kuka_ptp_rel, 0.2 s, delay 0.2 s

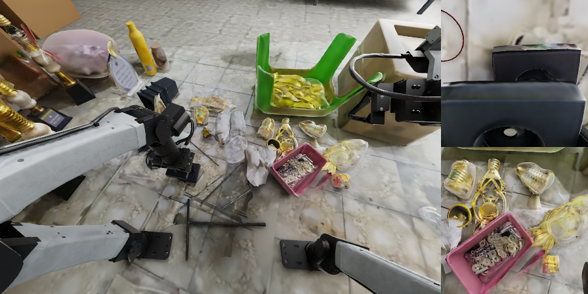R joints -13 77 99 -83 -7 -11, 281 -315 305, 49 0 -87, -1 -100 -1, 98. L joints -22 88 59 -61 0 -15, 238 172 71, 1 0 -100, -12 -99 0, 74. Camera 53 4 541, 50 5 -87, 5 -100 -2

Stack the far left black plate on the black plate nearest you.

R: GRIP(98.2)
L: PTP_REL {A1 -1.11, A2 0.46, A3 0.41, A4 -0.02, A5 0.03, A6 -1.33}
L: GRIP(68.5)
